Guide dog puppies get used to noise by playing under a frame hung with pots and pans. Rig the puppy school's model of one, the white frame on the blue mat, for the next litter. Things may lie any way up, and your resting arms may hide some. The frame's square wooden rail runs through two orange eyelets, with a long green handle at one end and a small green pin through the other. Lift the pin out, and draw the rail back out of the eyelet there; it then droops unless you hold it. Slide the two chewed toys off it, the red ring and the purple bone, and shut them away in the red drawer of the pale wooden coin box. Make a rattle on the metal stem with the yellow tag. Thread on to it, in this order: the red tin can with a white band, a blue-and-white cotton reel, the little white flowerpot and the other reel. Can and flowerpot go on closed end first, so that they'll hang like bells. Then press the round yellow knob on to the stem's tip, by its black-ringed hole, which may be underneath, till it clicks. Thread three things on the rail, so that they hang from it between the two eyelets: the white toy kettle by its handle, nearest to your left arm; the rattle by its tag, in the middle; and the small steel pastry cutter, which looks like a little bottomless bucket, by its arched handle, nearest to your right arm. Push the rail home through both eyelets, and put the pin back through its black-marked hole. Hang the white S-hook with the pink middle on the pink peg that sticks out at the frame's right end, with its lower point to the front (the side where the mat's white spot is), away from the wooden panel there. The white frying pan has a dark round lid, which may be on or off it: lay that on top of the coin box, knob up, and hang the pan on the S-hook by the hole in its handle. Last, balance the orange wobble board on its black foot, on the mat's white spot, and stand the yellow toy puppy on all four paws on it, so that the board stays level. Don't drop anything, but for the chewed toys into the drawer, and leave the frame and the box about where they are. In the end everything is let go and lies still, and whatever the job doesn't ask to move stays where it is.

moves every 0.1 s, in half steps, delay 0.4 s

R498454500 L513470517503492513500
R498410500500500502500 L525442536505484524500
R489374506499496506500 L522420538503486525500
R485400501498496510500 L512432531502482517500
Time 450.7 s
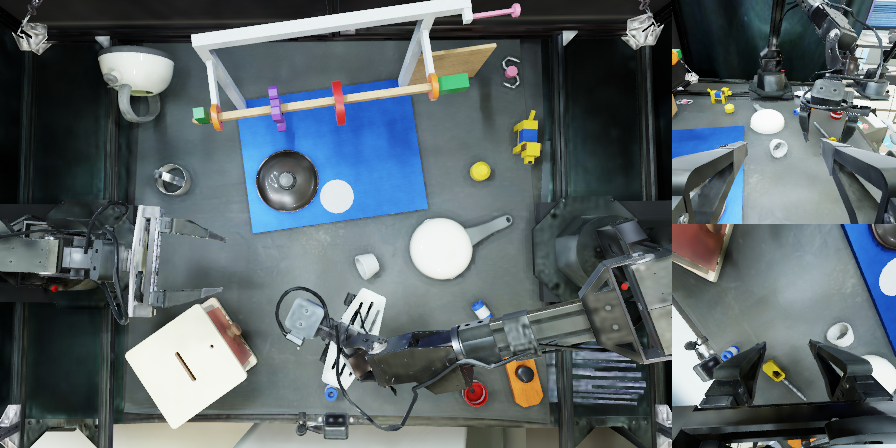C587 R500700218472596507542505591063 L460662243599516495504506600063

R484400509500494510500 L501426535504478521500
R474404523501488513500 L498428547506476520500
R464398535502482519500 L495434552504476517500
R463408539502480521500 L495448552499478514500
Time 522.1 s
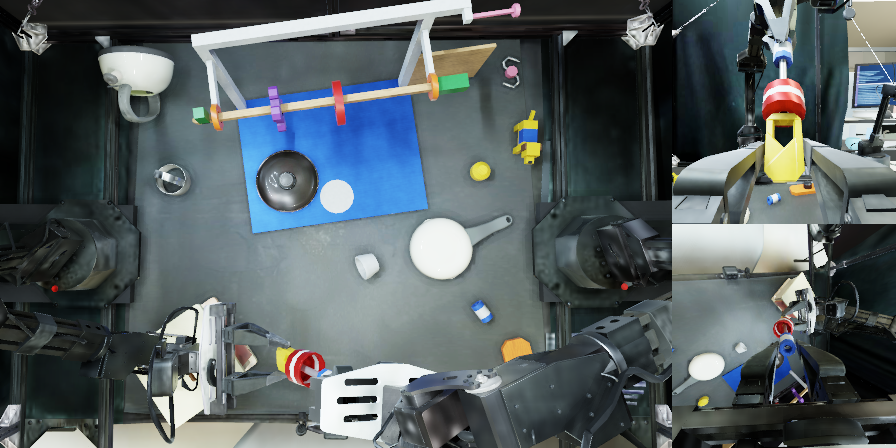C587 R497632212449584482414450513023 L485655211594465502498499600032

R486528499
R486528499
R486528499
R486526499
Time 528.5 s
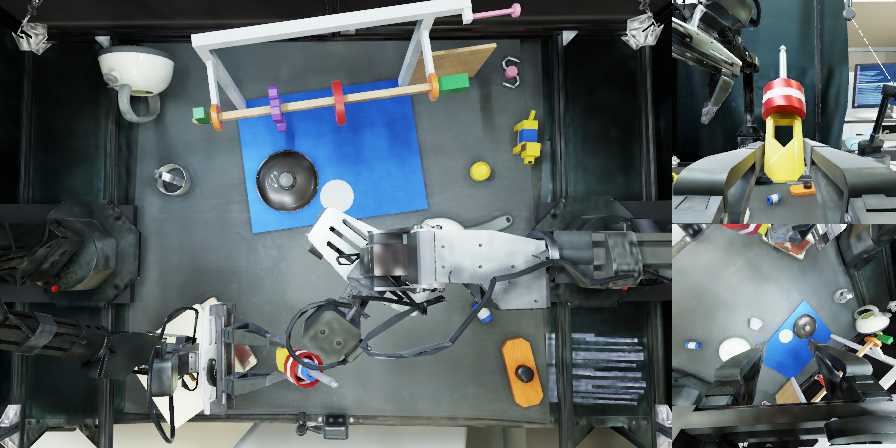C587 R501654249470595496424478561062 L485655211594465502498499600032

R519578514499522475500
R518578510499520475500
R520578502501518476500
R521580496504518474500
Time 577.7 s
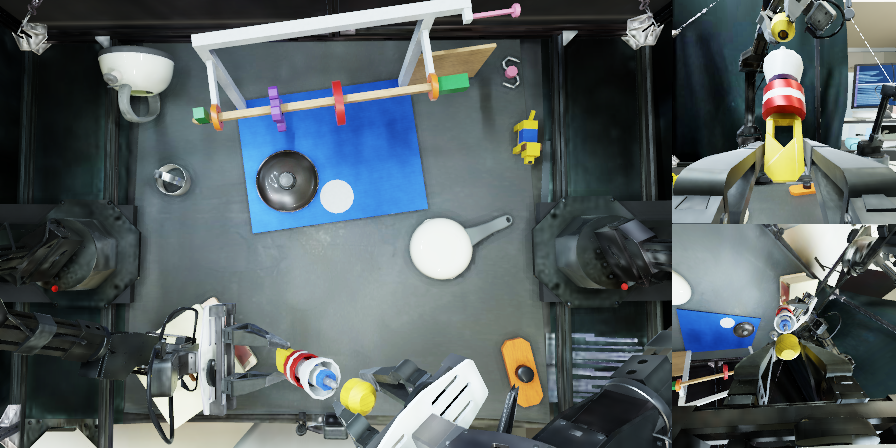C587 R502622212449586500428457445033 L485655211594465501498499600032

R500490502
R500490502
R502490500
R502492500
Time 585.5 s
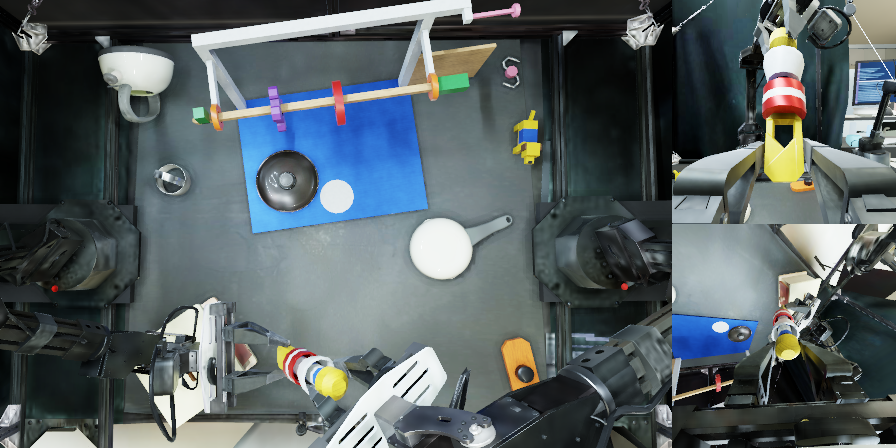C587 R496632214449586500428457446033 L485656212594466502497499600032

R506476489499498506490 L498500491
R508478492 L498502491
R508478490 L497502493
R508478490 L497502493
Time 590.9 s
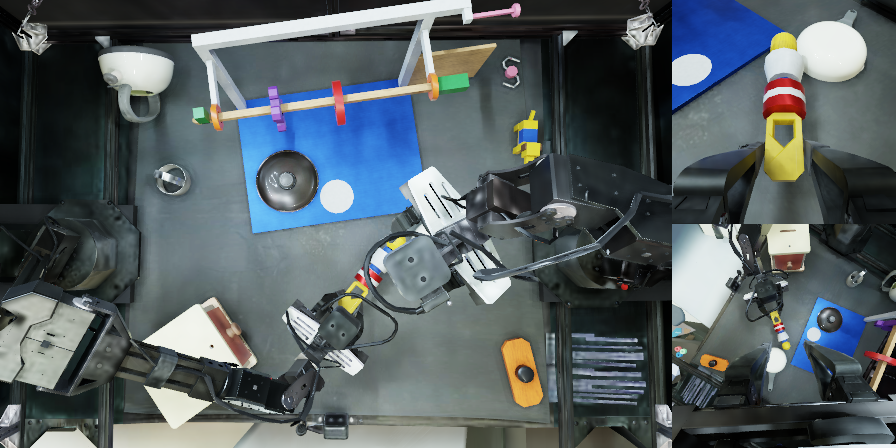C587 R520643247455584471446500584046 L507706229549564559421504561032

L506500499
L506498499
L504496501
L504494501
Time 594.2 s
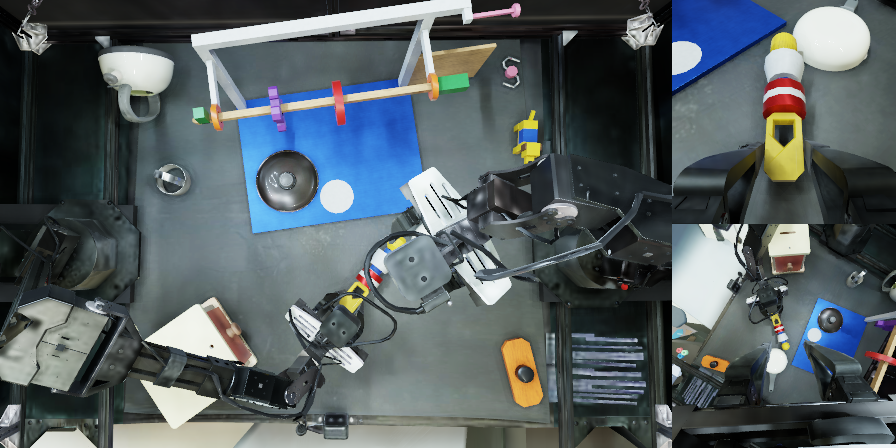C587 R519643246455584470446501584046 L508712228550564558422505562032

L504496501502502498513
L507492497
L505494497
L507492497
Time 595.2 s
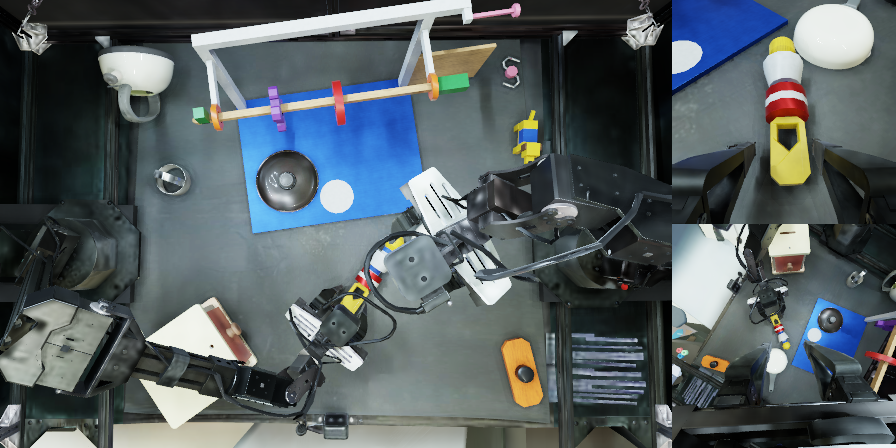C587 R519643246455584470446501584046 L507712229549563560421503562049

L470406479503498495500
L467410483503498495495
L467408483506498493495
L466406486506498493500
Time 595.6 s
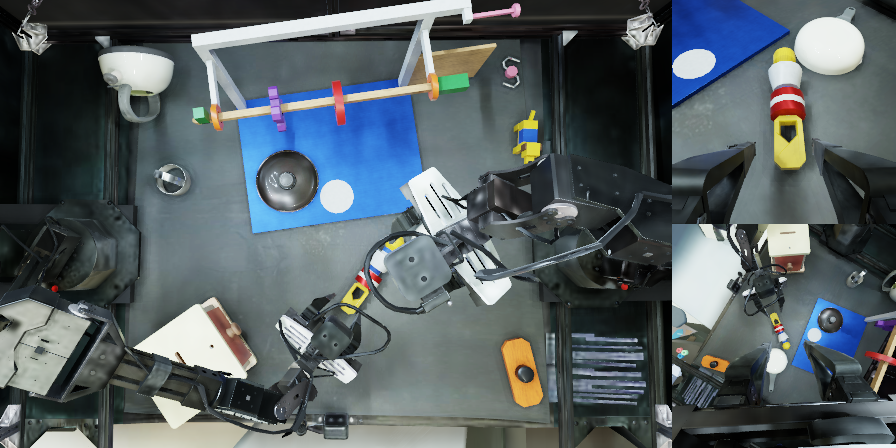C587 R519643246455584470446501584046 L503702225549563561420503561049

L476430489505498495500
L476428487503498495495
L474420486505498495495
L471402483506498491500
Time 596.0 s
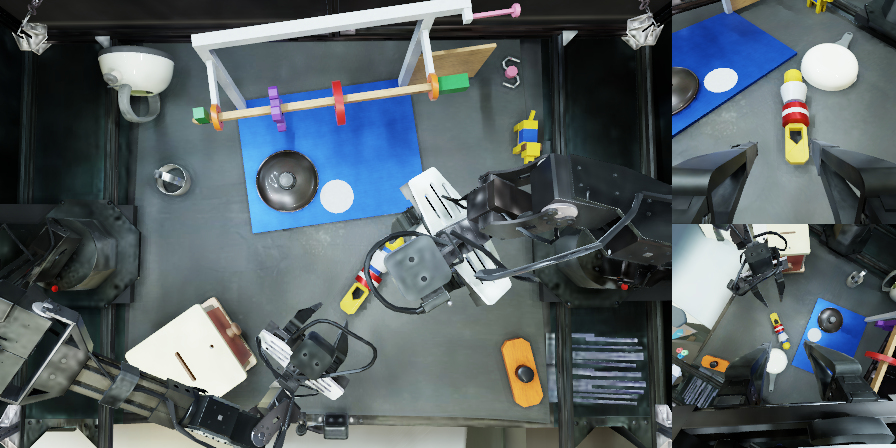C587 R519643246455584470446501584046 L497688223548560565419502558045

L481422484502500492500
R477518491498496500500 L479424485504500493500
R455534482497494497500 L476416489506500491500
R440542473496490499500 L468404487506498491500
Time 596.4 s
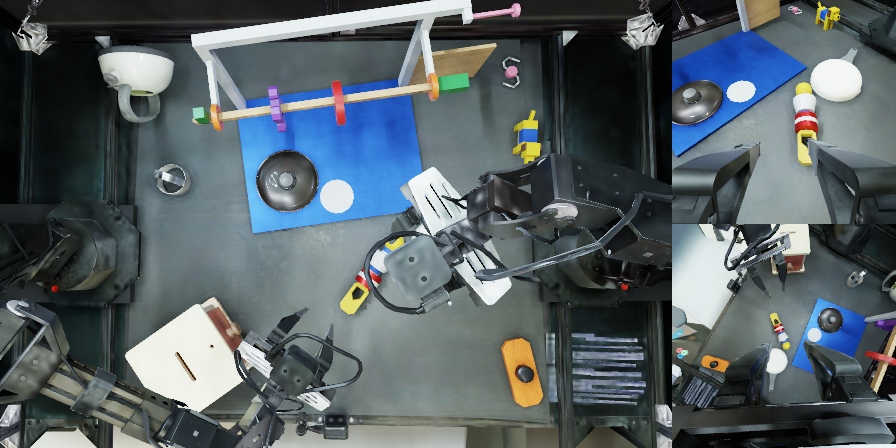C587 R519643246455584470446501584046 L492678223545556569417499555041

R455526474496492501500 L481424486504500491500
R455524474496494501500 L478426489504500491500
R449528472497492503500 L473418490506500491500
R441536469497492503500 L466406488506500491500
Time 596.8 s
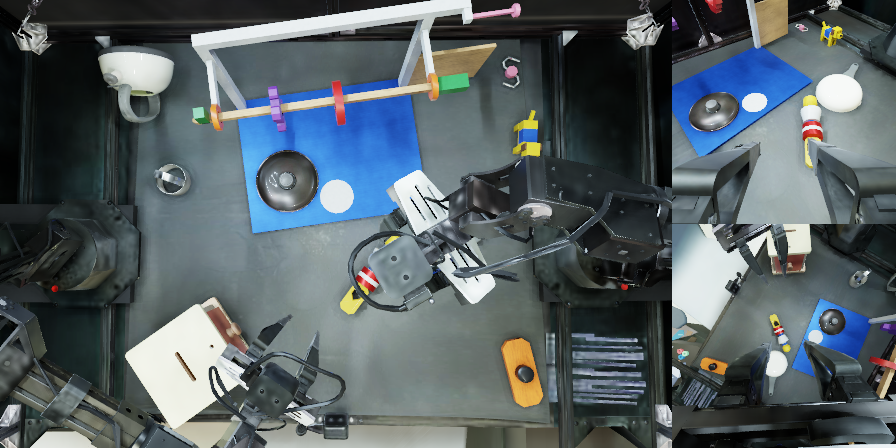C587 R514649245457584468445503583046 L486667222545553572416498554041

R458522475497494503500 L476428489504500493500
R456524476497494503500 L475428491504500491500
R449526472497494505500 L471420494504500491500
R439536468495494505500 L463408492504500491500
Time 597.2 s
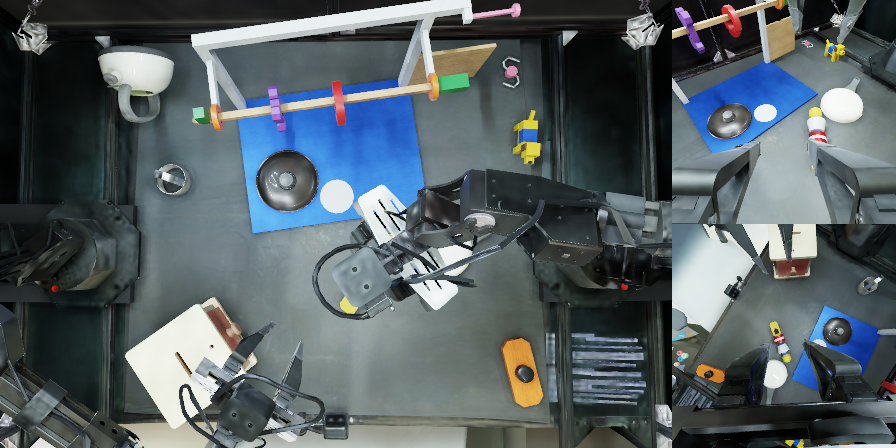C587 R506655241458584465443505582046 L481657221544548575415497552041

R458520475497496505500 L475430492504500491500
R457518474496496507500 L475430492504500491500
R449522472498496510500 L468424495504500491500
R442532467496496507500 L460410493505500489500
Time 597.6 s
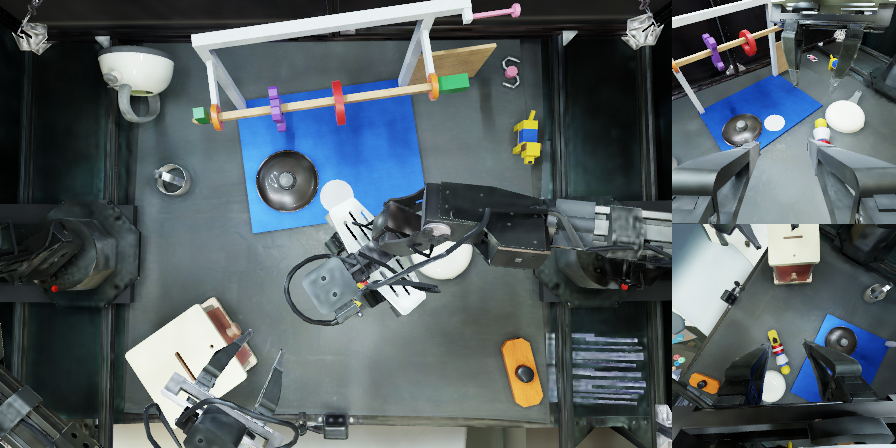C587 R498662237458582462441507580046 L476646220544545578414496551041

R457518472498496508500 L473432494502500490500
R457518472498496508500 L472434496502500490500
R449522470498498510500 L468426497505500489500
R440530464498498510500 L460414495505500487500
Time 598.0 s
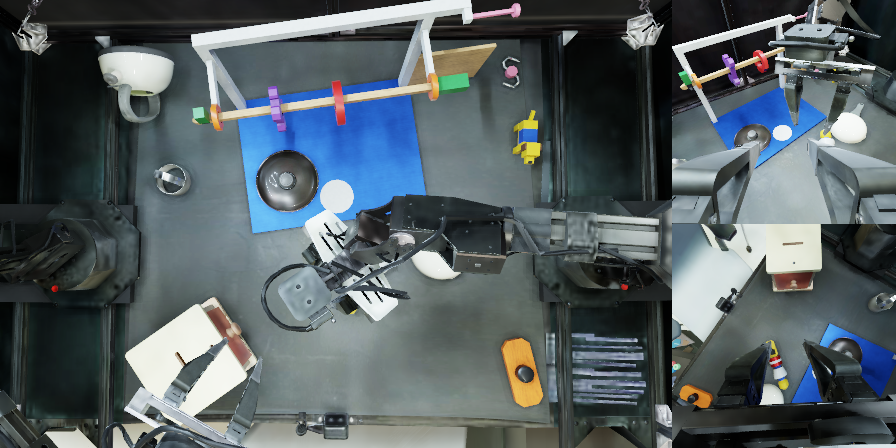C587 R490669234456581460440507580046 L470636219544540581413497549041

R457516472498498510500 L472434496503502488500
R457516472498498510500 L486462497500502492500
R447522470497498512500 L498478500
R443530463497498512500 L500484498
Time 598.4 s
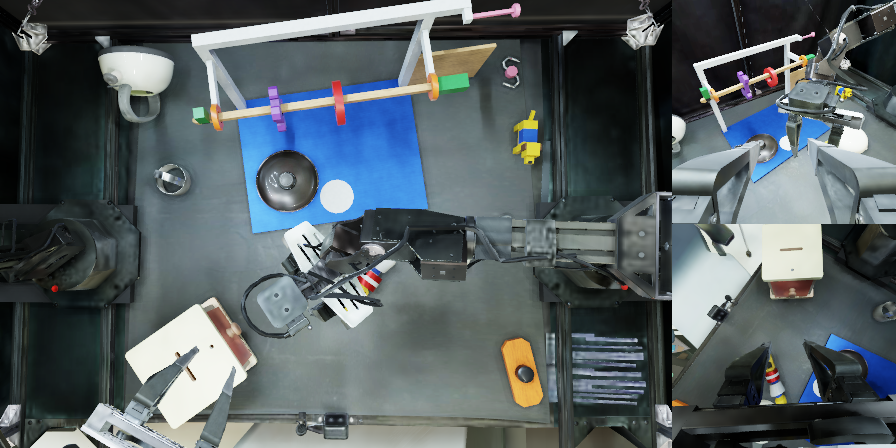C587 R482675230454579459440507580046 L465625219544535583412498548041

R440532458497498512500 L500486500
R439534460497500514500 L500486498
R443530463499500514500 L500486498
R459512471500500510500 L502486498
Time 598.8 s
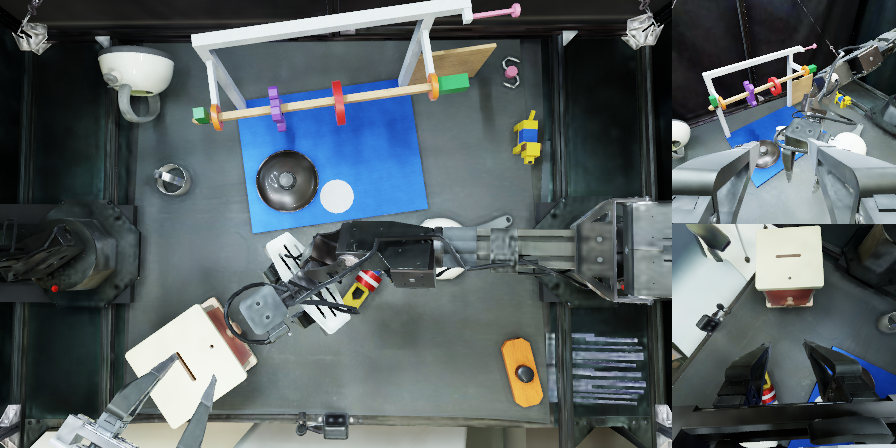C587 R474682226451577458440506580046 L463622219544534583412499547041

R467504474500500510500 L502488498
R471504475500498510500 L502488498
R470504477500498510500 L502488498
R474498480500500508500 L502488498
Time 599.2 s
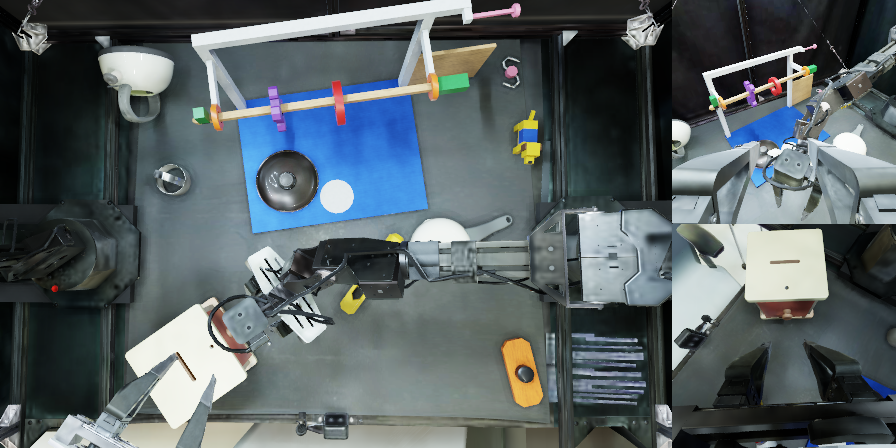C587 R466691221447574458441503581046 L463622219544534583412499547041

R478494481500500508500 L502488498
R481490484500498508500 L500490498
R483490484498498508500 L500492500
R483488486498498508500 L498496498
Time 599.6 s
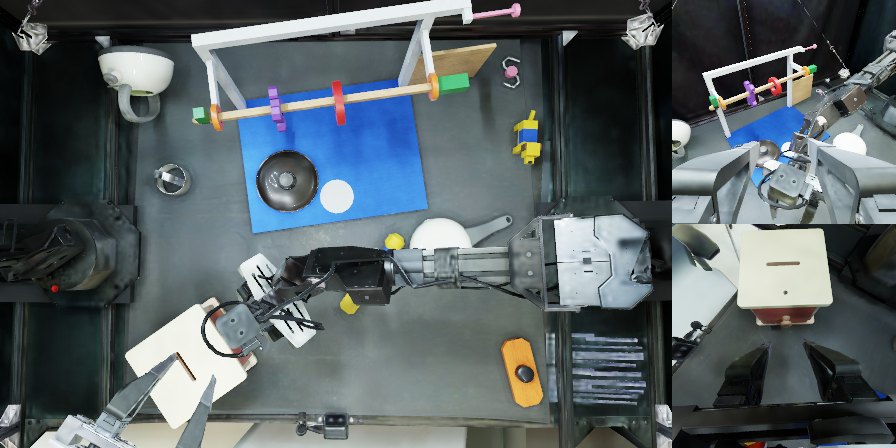C587 R461695219445572459442502581046 L463622219544534583412500547040

R483486484498498508500 L498496500
R483486484501498506500 L498496498
R489484485501498506500
R492480488501498506500
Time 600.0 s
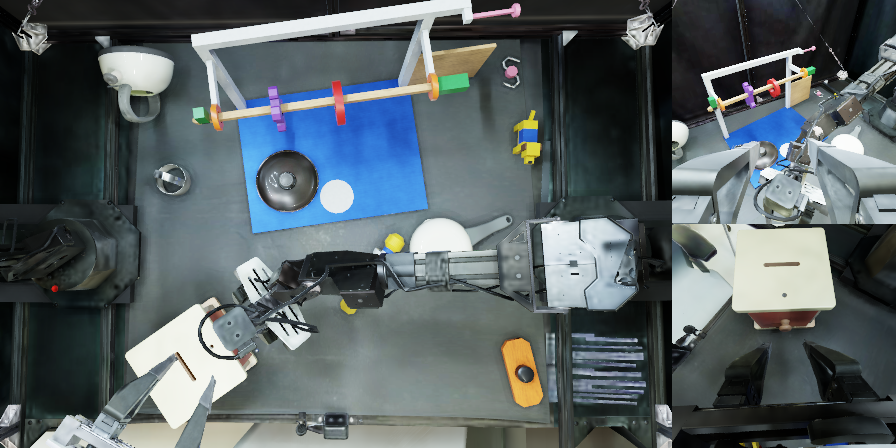C587 R459697218444571459442502582046 L463621219545534583412501548040

R494478489
R496480491
R496478489
R494478490
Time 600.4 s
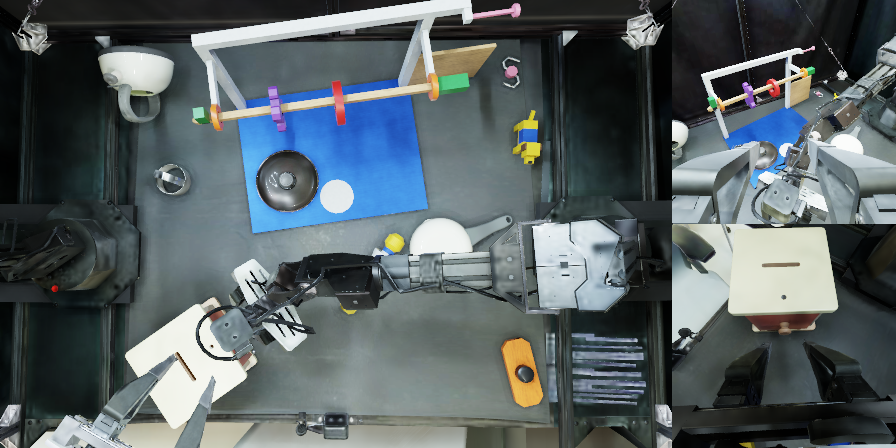C587 R458698217443571459442501582046 L463621219545534583412501548040

R496478491
R496480491
R496480491
R496478491
R496480491
R496480491
R496478491
R496480491
R496478491
R496478491
R496480491
R495480493
R495478493
R495482495
R497482493
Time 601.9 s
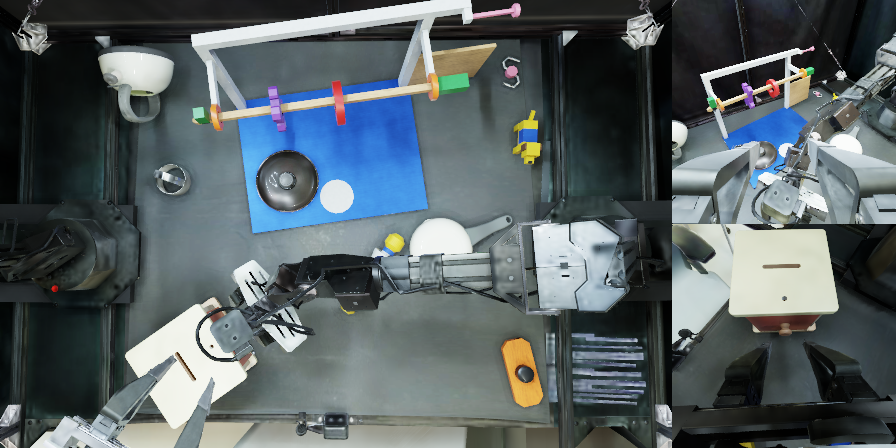C587 R458698217443571459442501581046 L463620218546534582412501548040

R495480493
R495482493
R497482493
R495482493
R489496485
R481506482
R482508480
R484506480
R483504484
R485500486
R487500487
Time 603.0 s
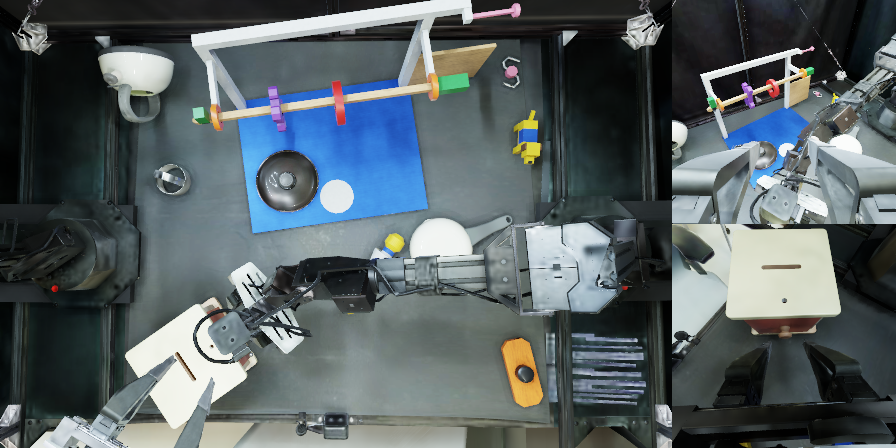C587 R456701215443571459442500581046 L463620218546534582412501548040

R487494487
R487494487
R488496489
R490496490
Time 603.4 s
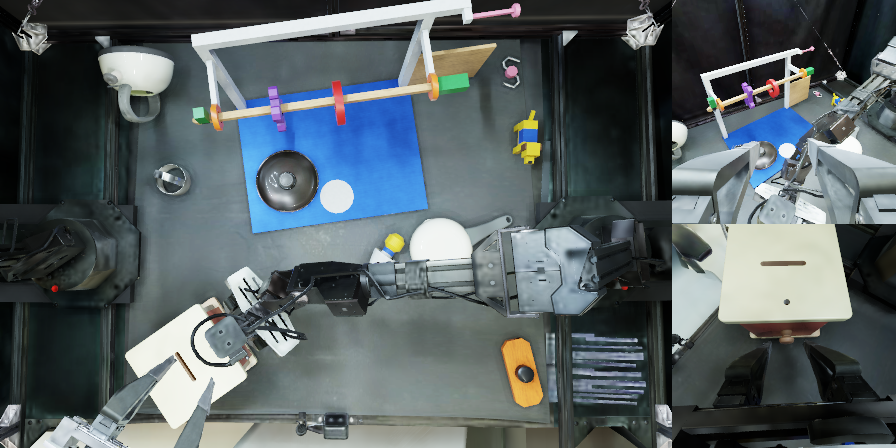C587 R454704214443571459442500581046 L463620218546534582412501548040

R492490492
R494486490
R494484490
R495482493
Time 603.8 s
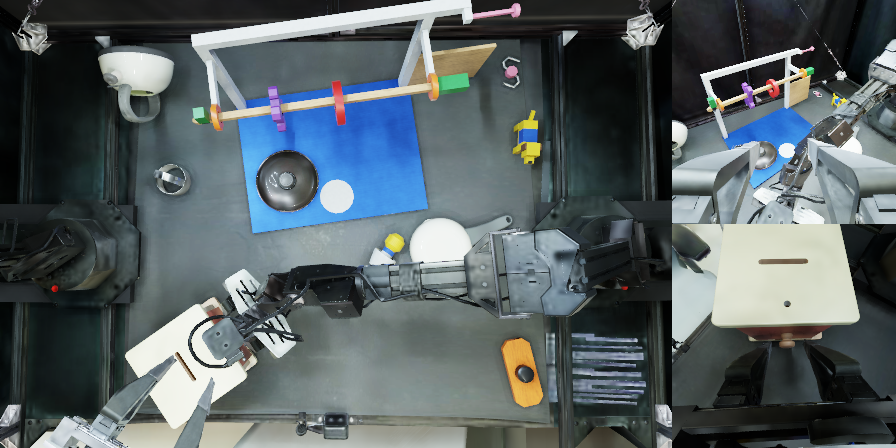C587 R452706213443571459442500581046 L463620218546534582412501548040

R495482495502500502464
R495484495502500502464
R497484493500498502478
R498484491499498504487
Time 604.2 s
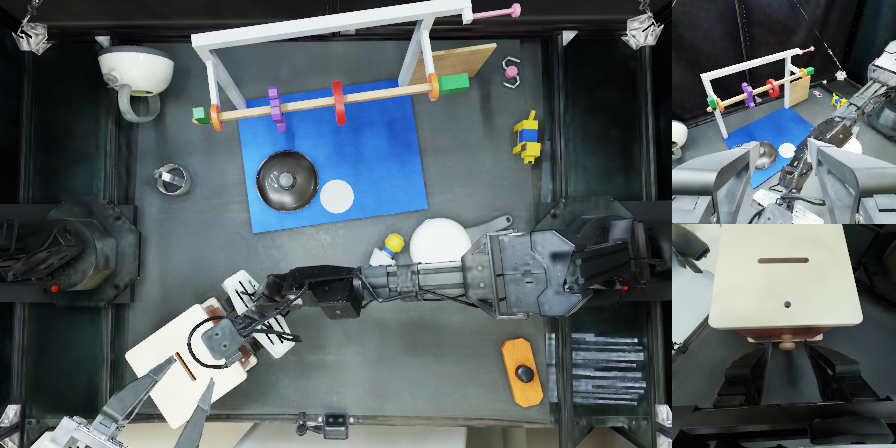C587 R452706213443571459442500581046 L463620218546534582412501548040

R495482495499498504487
R498484491500498502487
R497486493
R497484493
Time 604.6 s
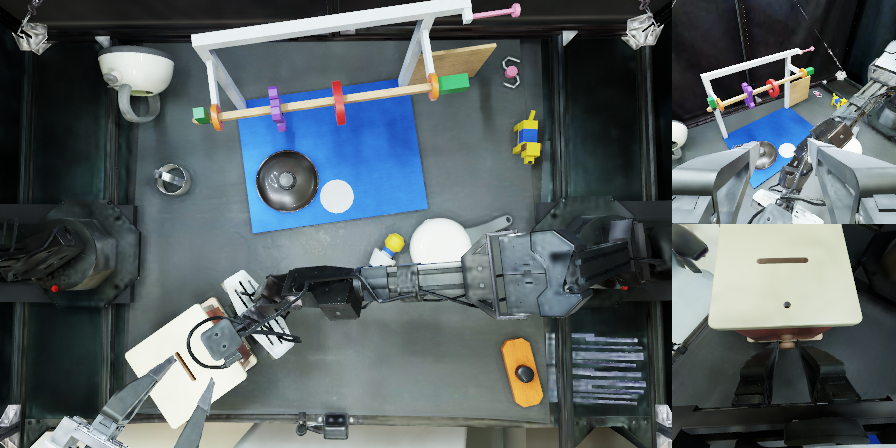C587 R452706213443571459442500582024 L463620218546534582412501548040

R495484493
R497484493
R499486494
R497486493
R497484493
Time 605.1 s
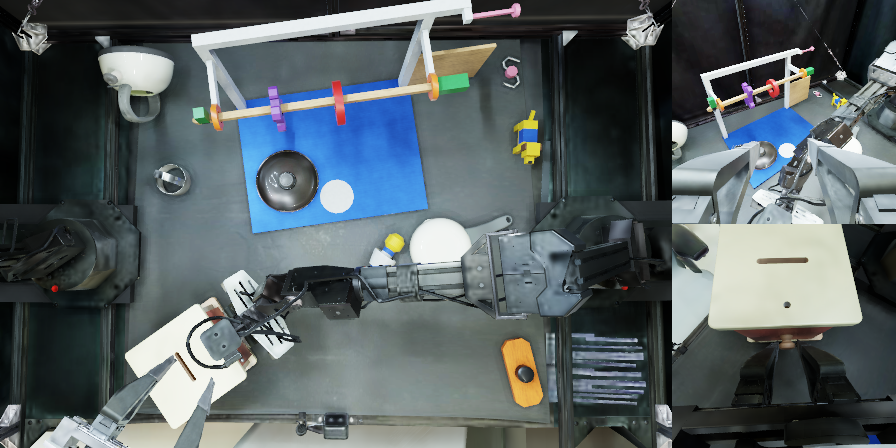C587 R452706213443571459442500581024 L463620218546534582412501548040

R498486491
R497486493
R497484493
R497482493
R497484493
R497486493
R497484493
R497484493
R497482493
R497486493
R497484493
R497484493
R497486493
R497484493
R497486493
R497484493
R497482495
R497484493
R512486509
R530486523
R542486532
R545488536
R548490535
R546492533
R532492523
R528492521
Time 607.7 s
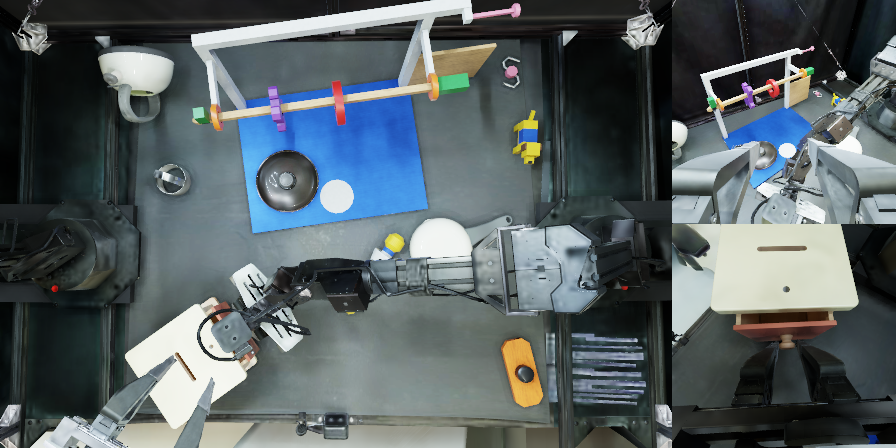C587 R457706217442570459442500581024 L463620218546534582412501548040

R530492521
R532494523
R521494515
R519494514
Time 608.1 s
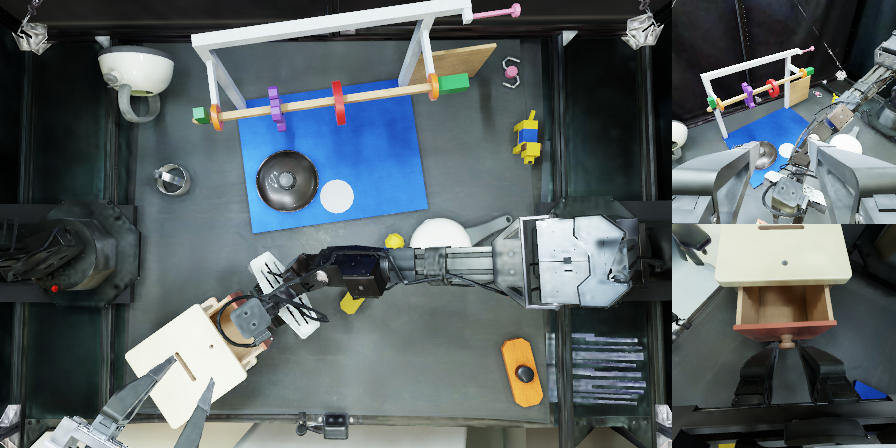C587 R463706221442570459442500581024 L463620218546534582412501548040

R518494512
R519496514
R520494513
R521496517500500498490
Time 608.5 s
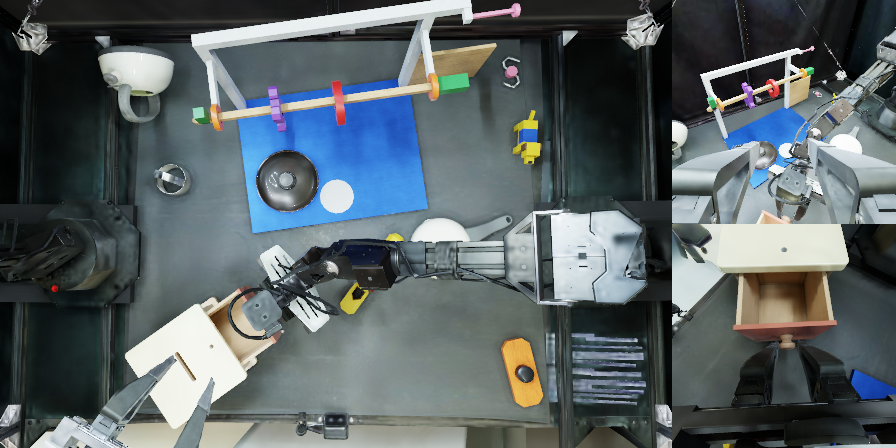C587 R467706223442570459442500581024 L463620218546534582412501548040

R519494514
R516496510
R511498506
R509496504
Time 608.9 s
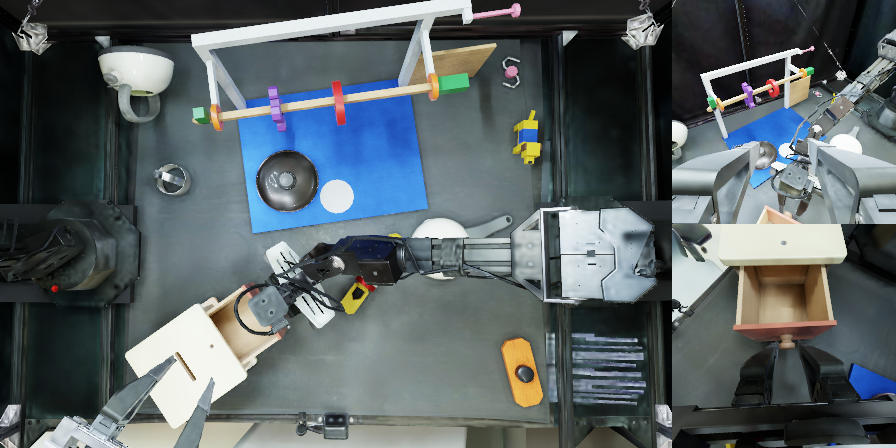C587 R469706225442570459442500581024 L463620218546534582412501548040

R509496504
R509496504
R507498504
R507498504
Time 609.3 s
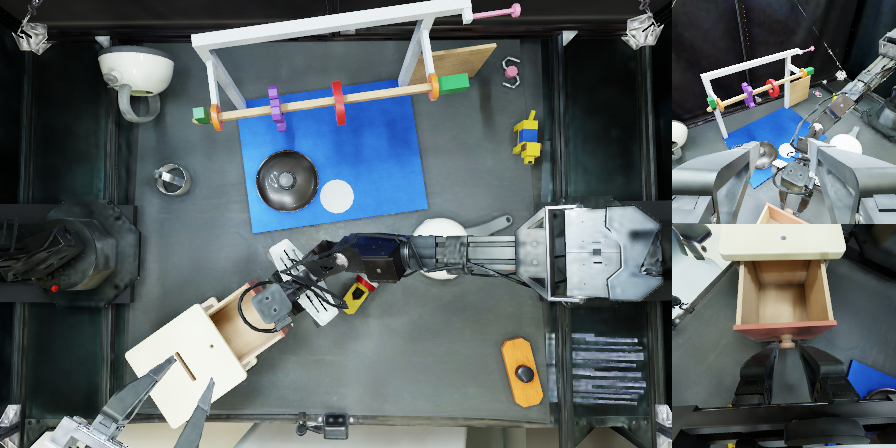C587 R470706226442571459442500581024 L463620218546534582412501548040

R507496504
R508498502
R507496504
R507496504
R507498504
R507496504
R506496501
R506498501
R502496498
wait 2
R500496500500500500523
R502498500502498500523
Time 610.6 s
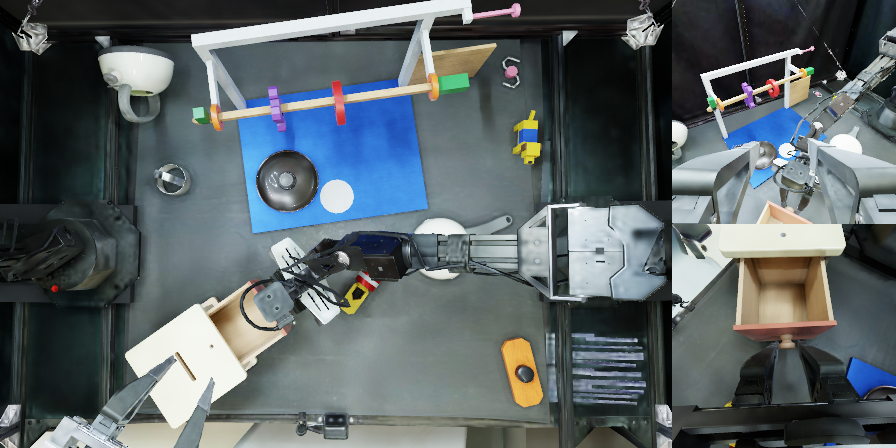C587 R471706226443571459442500581024 L463620218546534582412501548040

R500496500500500502517
R496494501
R495492503
R496492501
R496492501
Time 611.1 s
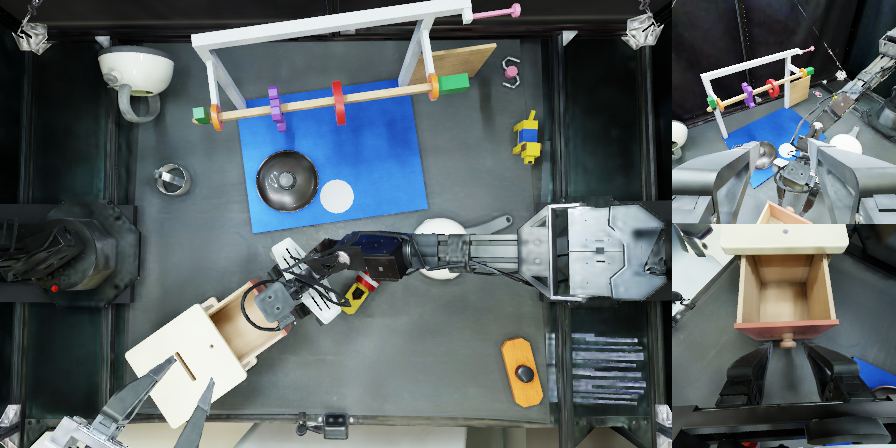C587 R471707226444571458441501581045 L463620218546534582412501548040

R512458519502502500500
R531424535502504500500
R521410545504520501500
R505418552506534501500
R484426554509540504500
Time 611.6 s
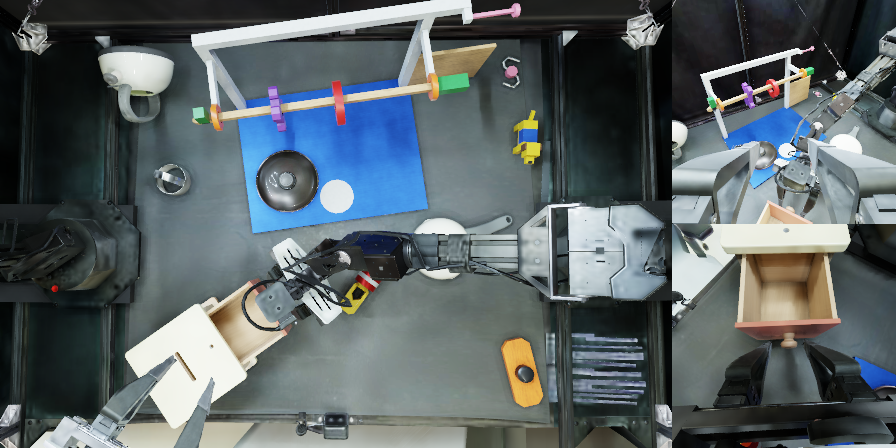C587 R472706226444572458441501581046 L463620218546534582412501548040

R471424559508542508500
R462422563508540512495
R455418564507540516495
R454420568506540518495
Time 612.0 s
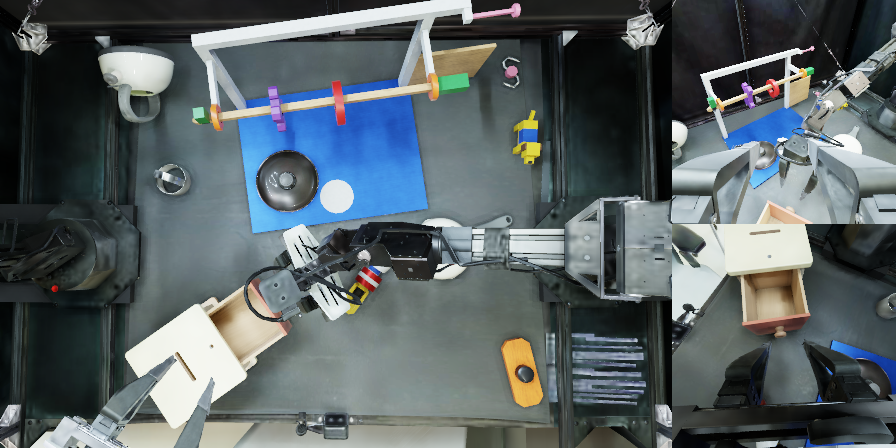C587 R475692235439573470456500590046 L463620218546534582412501548040

R453420574506540518500
R457426575509540516500
R459428577509540516500
R462436572509538516500
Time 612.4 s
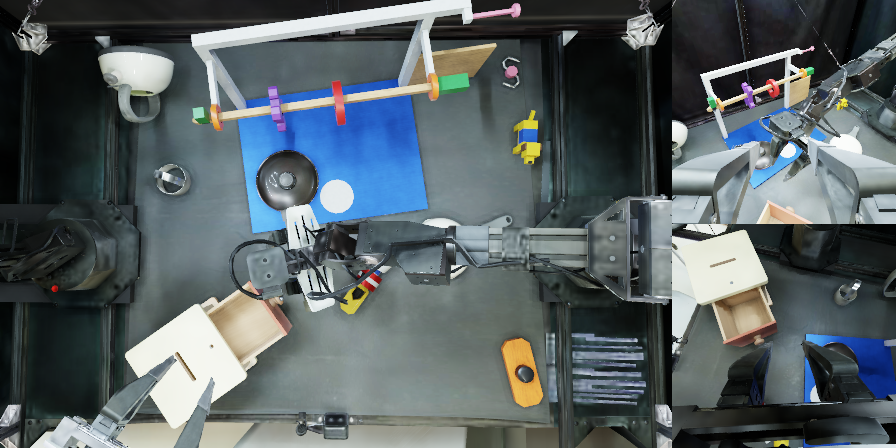C587 R470681246431571489482497598041 L463620218546534582412501548040

R463442568509538516500
R466448564511538515500
R468454563513538515500
R471458557513538515500
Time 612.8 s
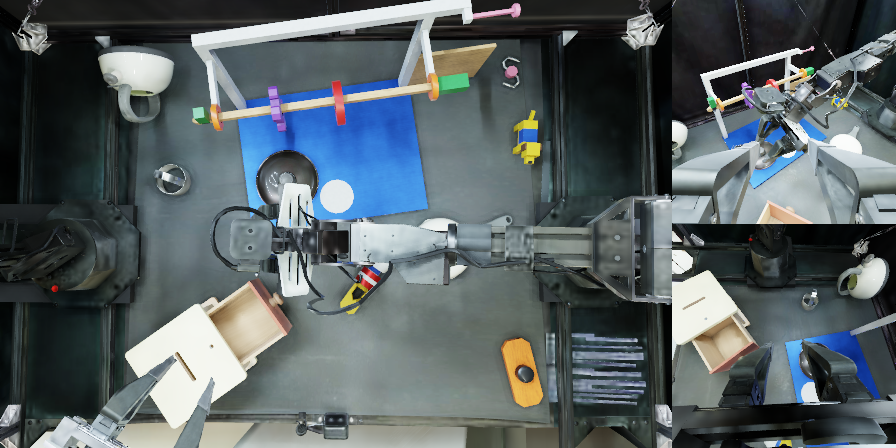C587 R464670257425566509508495600040 L463620218546534582412501548040

R474458552515538516500
R476460544515536518500
R475460538517534518500
R478462536516532520500
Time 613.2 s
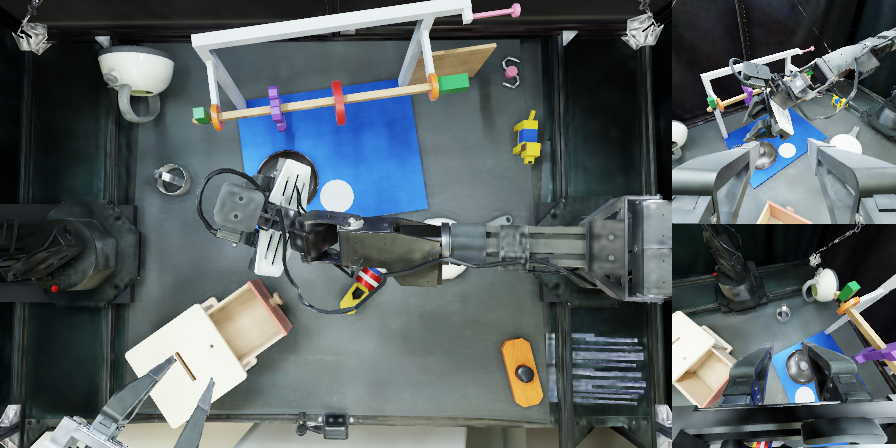C587 R461662270426559532534493594040 L463620218546534582412501548040

R478464536516532522500
R479468530515532524500
R479468530517532524500
R480476526516530522500
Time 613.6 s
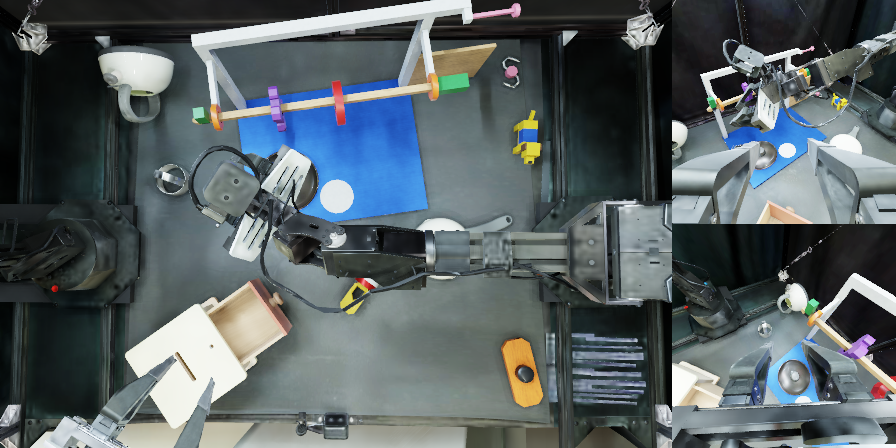C587 R458656278431549553556491582040 L463620218546534582412501548040

R482482519514524519500
R483486513513520517500
R487488505510512512500
R487492505510510512500
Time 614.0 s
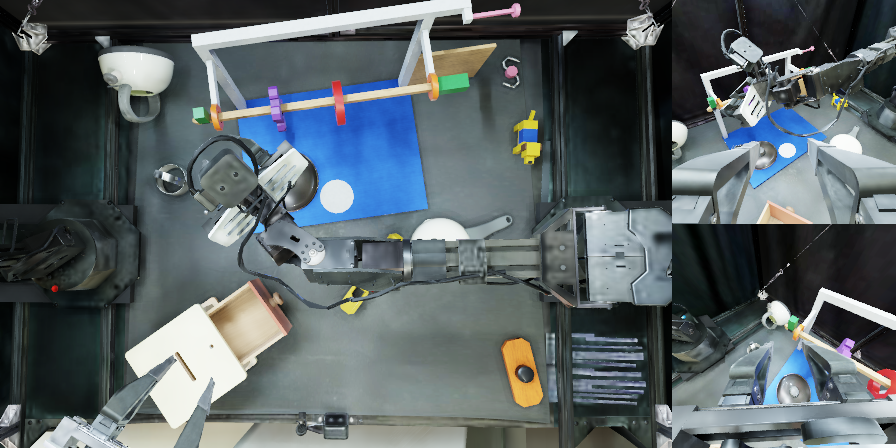C587 R457651286438536570573495568040 L463620218546534582412501548040

R487496505509512514500
R486498507509516514500
R488496508509514514500
R489494502508508510500
